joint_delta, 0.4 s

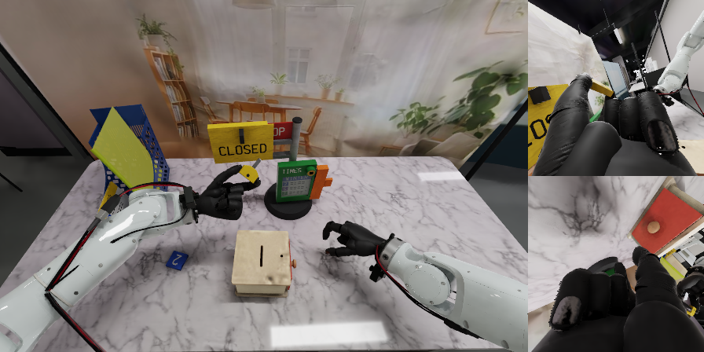R joints -70 -22 25 -96 -4 -14 -17, 392 -192 96, -2 93 -37, -99 3 13, 33, tips 15 -116 200, 17 -160 198, -3 -121 122, 12 -123 89, 27 -118 103. L joints 64 -49 -47 -89 -107 39 -18, 457 23 311, 42 -61 67, -18 -78 -60, 41, tips -20 109 220, -23 160 202, -22 118 121, -8 119 114, 8 117 107. Camera 90 -12 704, 68 0 -73, 0 -100 0

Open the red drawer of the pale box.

R471473481470487546473504t500500500i500500500 L467508519529593507420459t500500500i500500500m500500500
